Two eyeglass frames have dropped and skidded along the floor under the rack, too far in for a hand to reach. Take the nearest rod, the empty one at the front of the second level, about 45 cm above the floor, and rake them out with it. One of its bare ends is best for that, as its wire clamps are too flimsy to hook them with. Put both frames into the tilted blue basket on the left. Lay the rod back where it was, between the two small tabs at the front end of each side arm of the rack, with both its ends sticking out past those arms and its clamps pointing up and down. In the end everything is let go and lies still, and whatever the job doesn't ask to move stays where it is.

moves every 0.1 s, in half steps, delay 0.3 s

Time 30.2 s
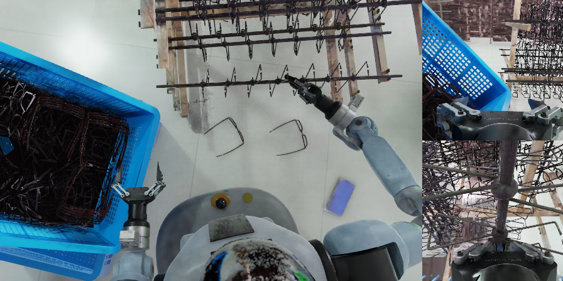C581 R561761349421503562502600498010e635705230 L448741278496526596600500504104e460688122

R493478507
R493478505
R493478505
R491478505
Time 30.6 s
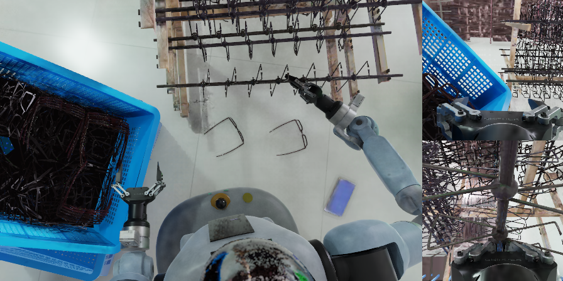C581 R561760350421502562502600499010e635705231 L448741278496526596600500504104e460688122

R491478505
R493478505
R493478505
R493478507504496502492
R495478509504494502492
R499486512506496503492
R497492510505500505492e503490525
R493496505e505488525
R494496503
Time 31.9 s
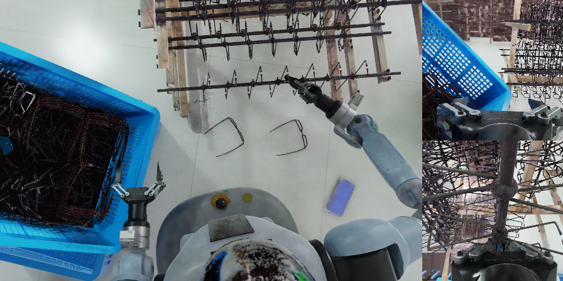C581 R561763350420502559501600499010e636703236 L448741278496526596600500504104e460688122

R493484507
R495484505
R495484505
R495484505
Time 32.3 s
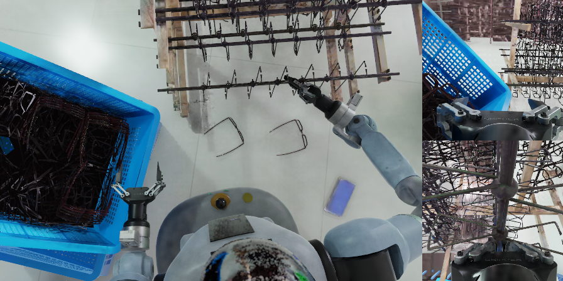C581 R561764350420501560501600499010e636703238 L448741278496526596600500504104e460688122

R495484505
R495484505
R495486505
R496488503
R498492502
R498494502
R498494502
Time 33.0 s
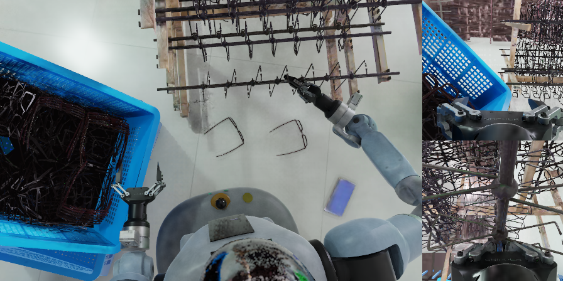C581 R561763350420501560501600500010e636703238 L448741278496526596600500504104e460688122

R498494502
R498494502
R498494502
R498496500
R498496500
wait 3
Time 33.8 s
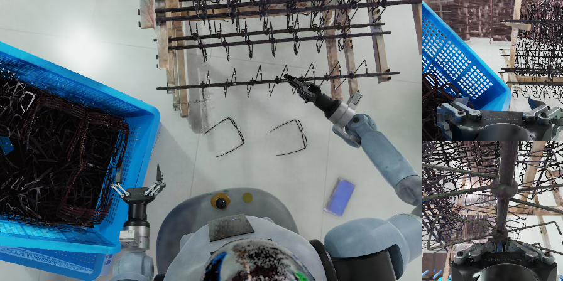C581 R561762351420500560500600500010e635703238 L448741278496526596600500504104e460688122

hold
R500506500
R500510500
R500514500
R500516500
R500516500e500494516
R500510500e502492514
R502506498
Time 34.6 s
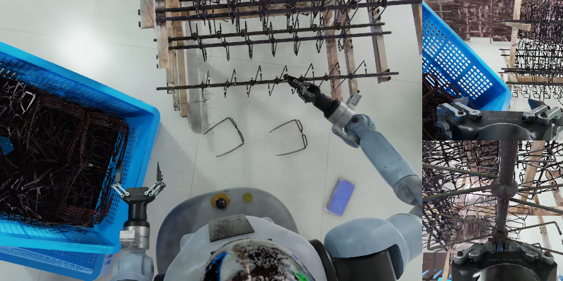C581 R561763351420499560500600501010e635704239 L448741278496526596600500504104e460688122

R502504498
R502504498
R502504498
R502504498
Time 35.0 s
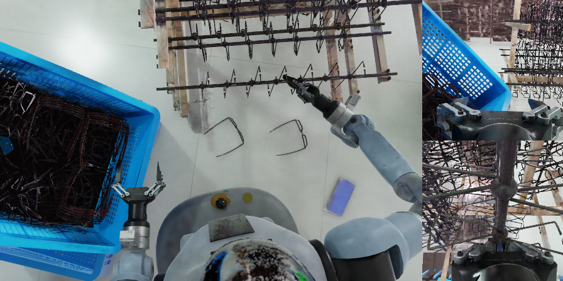C581 R560765351420499560500600501010e635703240 L448741278496526596600500504104e460688122

R500504498
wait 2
R500502500498500500534
R500502500498500500534
R500504498500500498528
R498508498500500498511
R498508498
R498508498
R498508498
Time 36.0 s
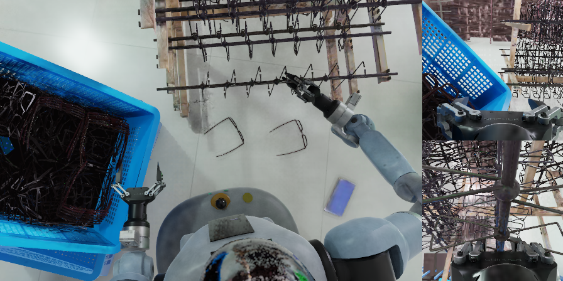C581 R561764351420499560499600501041e635703240 L448741278496526596600500504104e460688122

R498508498
R511508489
R523508481
R551512458
R572512442
R578526435495496487500
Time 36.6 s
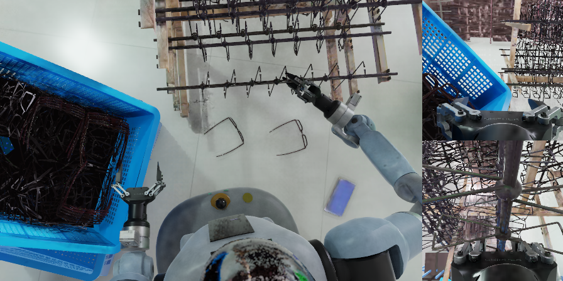C581 R562763350420498560499600502042e636702240 L448741278496526596600500504104e460688122

R574538438494494481500e531450494
R563558447496490467500
R550580450493484455500
R542588457495482445500
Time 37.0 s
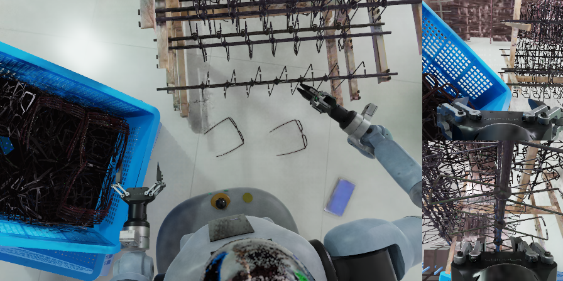C581 R575764340419501559502600501042e641695237 L448741278496526596600500504104e460688122

R537592460495480439500
R529590461495478441500
R527588463495478441500
R529588463495478441500
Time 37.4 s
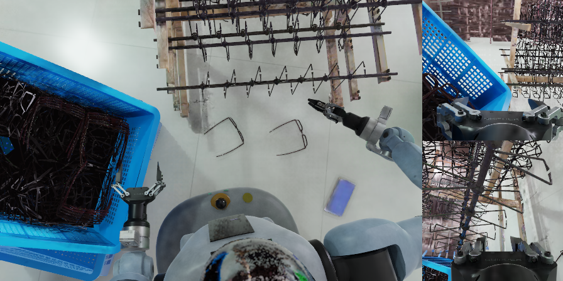C581 R585780331418530549535594501042e645686238 L448741278496526596600500504104e460688122

R527586463495478441500
R527586463495478441500
R525584463495478443500
R525584463495478443500
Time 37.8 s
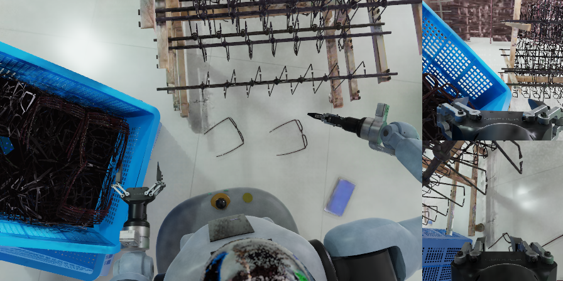C581 R592798324433565536571570506042e648679240 L448741278496526596600500504104e460688122

R522584464495478443500
R519584462497478443500e480552502
R520584464497478443500e471566503
R520588464495480445500
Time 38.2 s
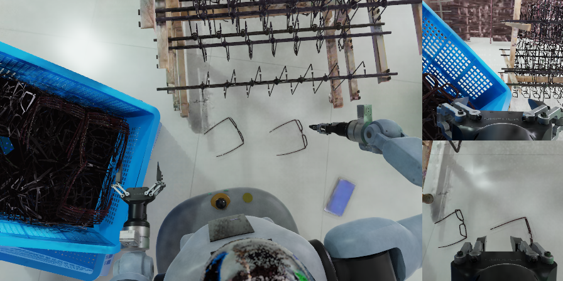C581 R600816317462589525592534517042e647680241 L448741278496526596600500504104e460688122

R522590470496480447500
R517596490498488468500
R516604502498494486500
R529578512499500490500
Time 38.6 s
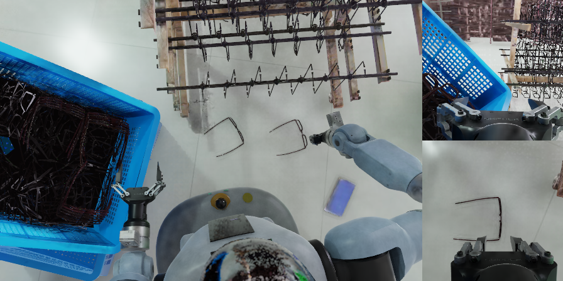C581 R606833310498598519595496531042e641693243 L448741278496526596600500504104e460688122

R525554507499502494500
R515524506e488508519
R512510501e496498514
R510502501
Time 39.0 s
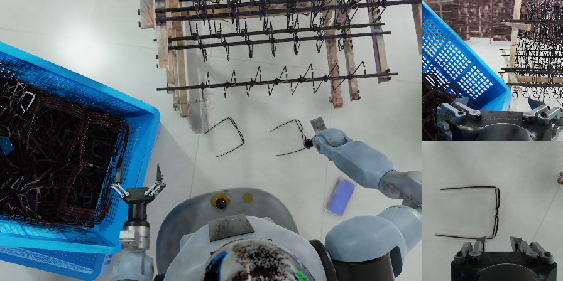C581 R607850310507598517593487535042e631706246 L448741278496526596600500504104e460688122

R510500501
R508500501
R508500501
R508500501
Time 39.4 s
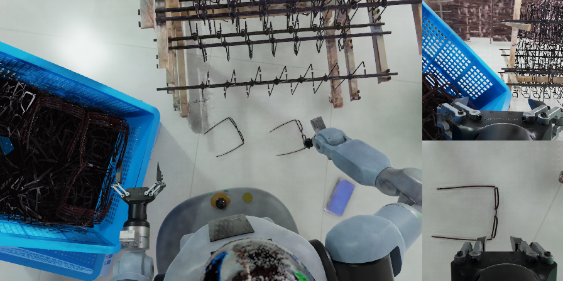C581 R608852310508598517593487535042e630707248 L448741278496526596600500504104e460688122

R508500501
R506500501
R504502500
hold
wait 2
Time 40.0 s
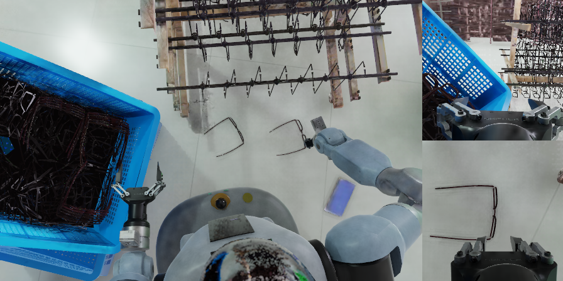C581 R609852311508598517593486535042e630707248 L448741278496526596600500504104e460688122

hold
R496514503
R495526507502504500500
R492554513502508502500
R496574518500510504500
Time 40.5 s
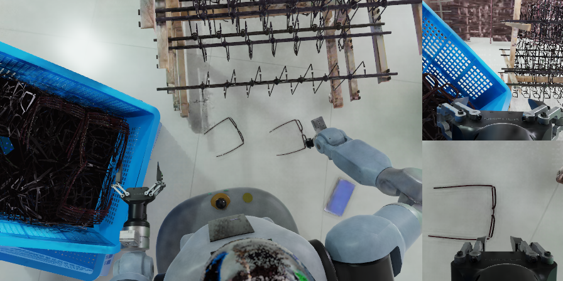C581 R609853311509598518593485535042e629708248 L448741278496526596600500504104e460688122

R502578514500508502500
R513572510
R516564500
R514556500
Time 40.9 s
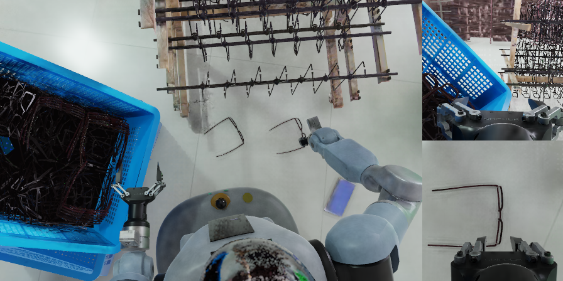C581 R606864314507598518594488531042e620715251 L448741278496526596600500504104e460688122

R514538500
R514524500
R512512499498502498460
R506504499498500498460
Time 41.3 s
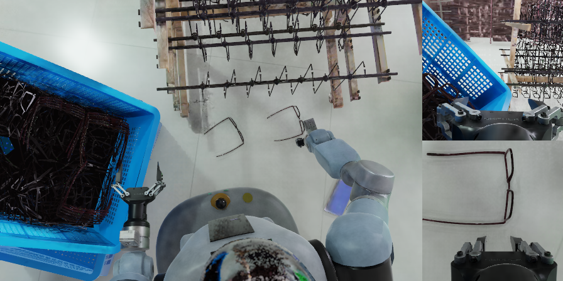C581 R606876315507598518595488530042e607723255 L448741278496526596600500504104e460688122

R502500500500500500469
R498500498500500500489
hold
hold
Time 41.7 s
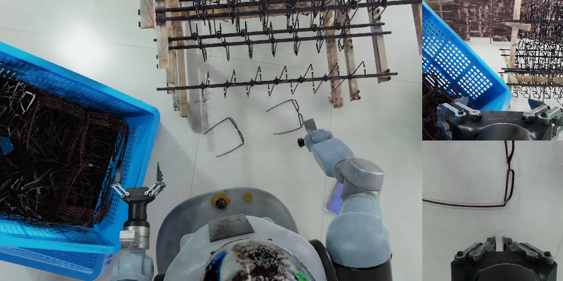C581 R608878315508598518595487530006e602725257 L448741278496526596600500504104e460688122

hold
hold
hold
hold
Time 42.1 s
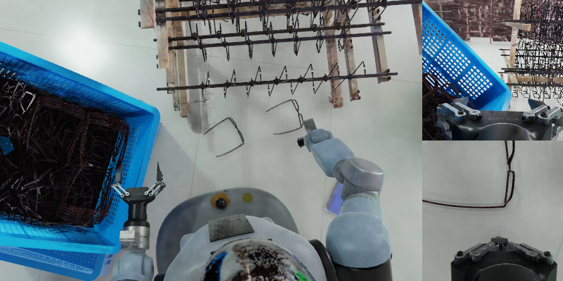C581 R607878315508598518595487530000e602725257 L448741278496526596600500504104e460688122

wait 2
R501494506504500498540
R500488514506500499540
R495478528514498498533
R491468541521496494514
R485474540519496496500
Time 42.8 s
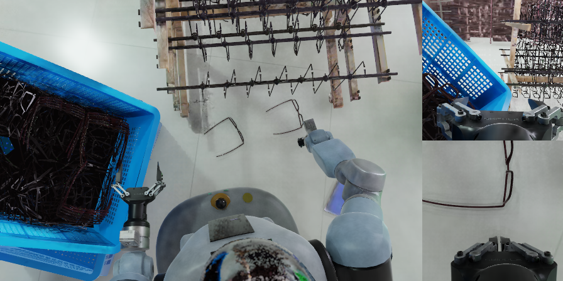C581 R608877315509598519594485529017e603724256 L448741278496526596600500504104e460688122

R483482544516496498500
R488498547514498498500
R486510549510498497500
R490514545506500497500
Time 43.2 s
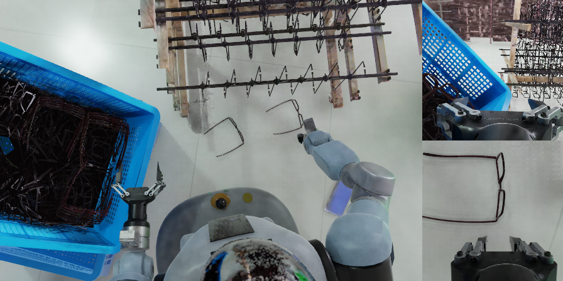C581 R608872323512594531593478529040e607723254 L448741278496526596600500504104e460688122

R501512544506500497500
R508508531504500497500
R508506519
R507502511502500498461
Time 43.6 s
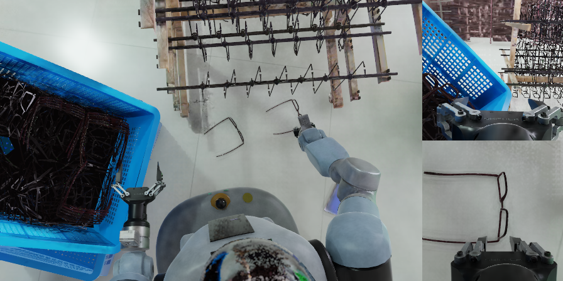C581 R604874332513592538593476528040e599726257 L448741278496526596600500504104e460688122

R503498506502500498461
R502498502500500498472
R500500500500498500491
R500502500500498500492
